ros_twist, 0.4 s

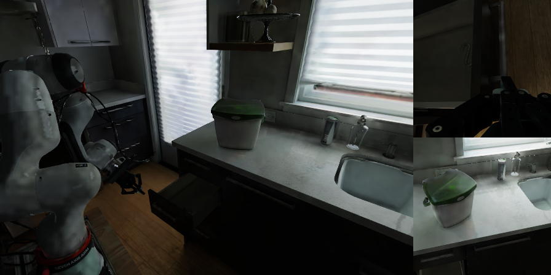R 329 228 -146, 45 -54 -71, -88 -15 -45, 0. Camera 27 -575 548, 61 66 -44, 73 -68 -1

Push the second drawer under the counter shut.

twist: {linear: {x: 0.018, y: 0.010, z: -0.117}, angular: {x: -0.02, y: -0.03, z: 0.00}}
gripper: {position: 0.000}
